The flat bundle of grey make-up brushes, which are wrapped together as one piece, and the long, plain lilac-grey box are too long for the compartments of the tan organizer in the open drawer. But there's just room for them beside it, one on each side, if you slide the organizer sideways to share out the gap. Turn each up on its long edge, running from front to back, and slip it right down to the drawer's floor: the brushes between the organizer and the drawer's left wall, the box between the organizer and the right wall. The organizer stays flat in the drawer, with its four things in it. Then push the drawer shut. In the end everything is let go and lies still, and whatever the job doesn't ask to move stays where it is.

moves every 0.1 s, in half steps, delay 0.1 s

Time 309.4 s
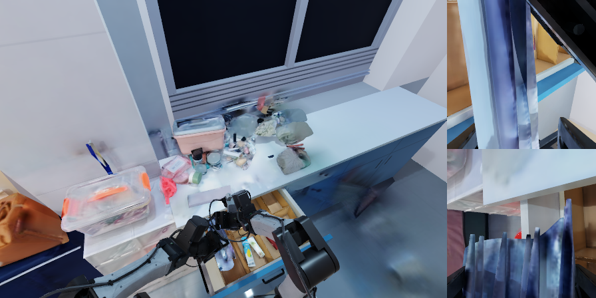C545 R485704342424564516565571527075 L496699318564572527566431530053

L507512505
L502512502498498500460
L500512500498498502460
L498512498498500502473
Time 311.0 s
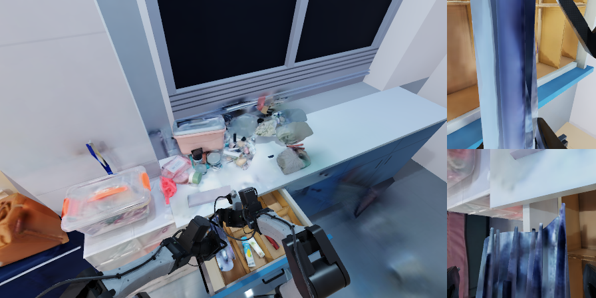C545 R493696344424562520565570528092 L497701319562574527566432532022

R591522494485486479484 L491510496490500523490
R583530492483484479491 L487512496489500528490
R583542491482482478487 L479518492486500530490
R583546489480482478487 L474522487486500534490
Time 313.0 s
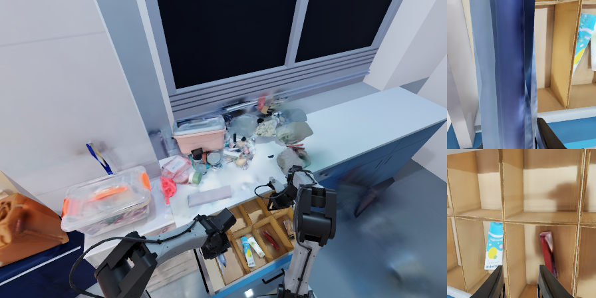C545 R550712363457590499584540536020 L491712317511599504591488539022

R580536486475488481493 L461514479483496538490
R561532474474492485500 L463512479486496532490
R550536468474492489495 L457516478486494530490
R541540467473492491495 L454520475487494528490
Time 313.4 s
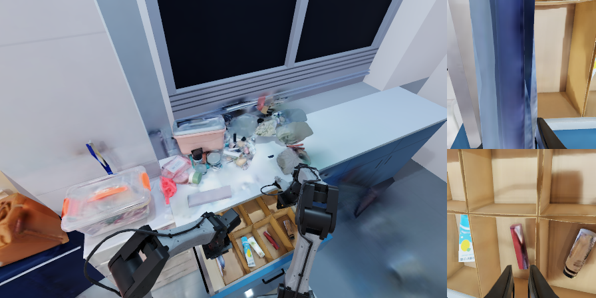C545 R560716366465594496586534539010 L490714316500600500592500539022

R542544471475494491500 L453522477487494526490
R533536465477496494500 L459516478490496523490
R519534463478496498500 L461516479491496519490
R508534465482498499500 L459518478493496517490
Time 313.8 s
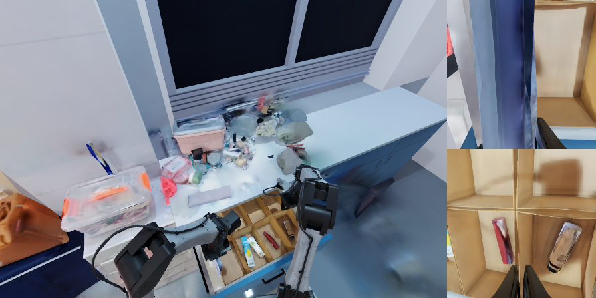C545 R565721367469595492586531539007 L488717315495600498592506540022

R506538467482498501500 L458524476491496515490
R504538466482500501500 L456526476491496515490
R502540466482500501500 L461524479494496513490
R502540464482500501500 L465522481494496513490
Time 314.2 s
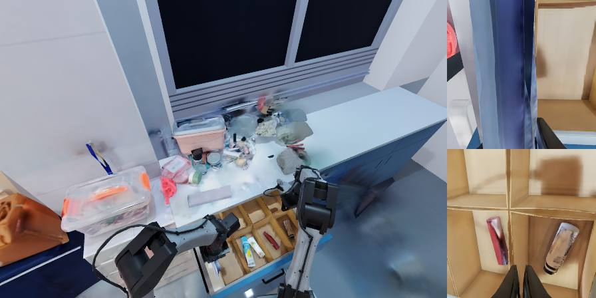C545 R566723367470595492586531540007 L486720313493600497592507540022

R502534464484500501500 L467518482494496511490
R501534462481500503500 L464518483494496511490
R501534462481500503500 L465518481494496511490
R501532462481500503500 L466514484494496513490
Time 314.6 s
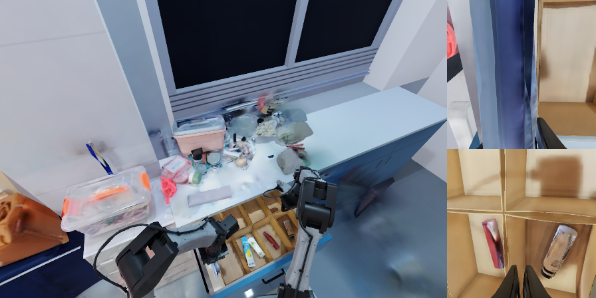C545 R566726367470595492586530540007 L485722313493600497592507540022

R501528462481500503500 L468508486494496513490
R501522462481500503500 L468506486494496511490
R499522459481500503500 L468506486494496511490
R499522459481500503500 L468506484494496511490
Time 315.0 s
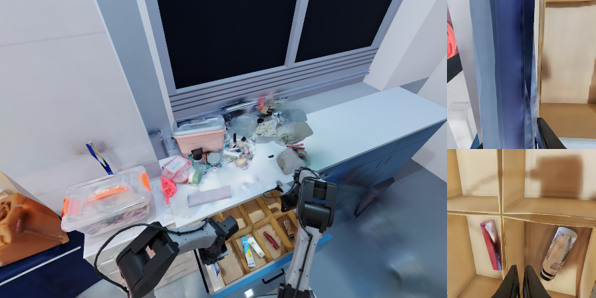C545 R566726367470595492586530540007 L485723313493600497592507540022

R499522459481500503500 L468504484494496513490
R499522459481500503500 L468504484494496513490
R499522459481500503500 L468504484494496513490
R499518461483502503500 L468504484492496513490
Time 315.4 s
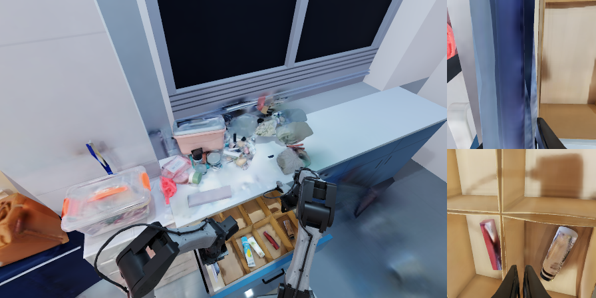C545 R566727367470595491586531540007 L485723313493600497592507540022

R500512467485502503500 L468504484492496513490
R499510469486502501500 L468504484492496513490
R499508471486500501500 L468504484492496513490
R499508473487500502500 L468502484492496513490
